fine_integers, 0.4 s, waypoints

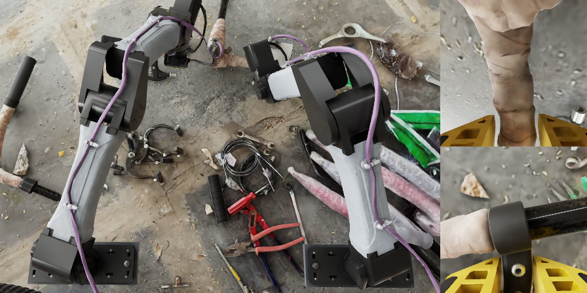R 481 -149 63, 55 -28 -79, -28 -95 14, 20. L 547 123 53, 27 9 -96, -96 10 -27, 29. Camera 54 5 921, 25 0 -97, 1 -100 0
48078,-14915,6329,27599,-3265,8963,2039,54661,12261,5269,-19411,21120,-1725,2929

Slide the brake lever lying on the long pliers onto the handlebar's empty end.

48467,-14973,5501,26885,-3942,10372,0,54658,12251,5281,-19398,21109,-1710,0
